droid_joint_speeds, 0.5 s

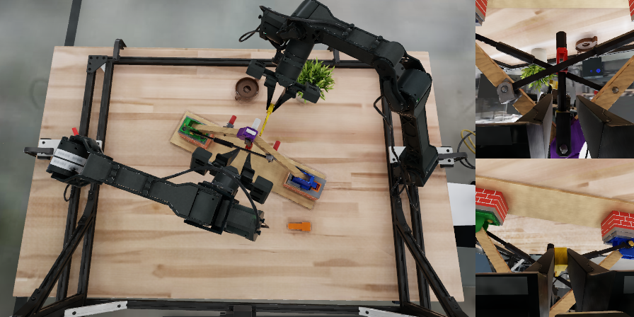R joints -36 128 116 -86 -45 67, 144 -68 161, -63 34 -70, -34 -93 -14, 12. L joints -18 120 105 -63 -59 104, 6 4 199, 78 -36 -50, 42 91 0, 23. Camera -170 12 913, 23 1 -97, 2 -100 0

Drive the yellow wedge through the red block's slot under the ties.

[0.03, 0.10, 0.03, 0.03, 0.02, 0.24, 1.00, 0.00, -0.01, -0.02, 0.02, 0.00, 0.02, 0.70]
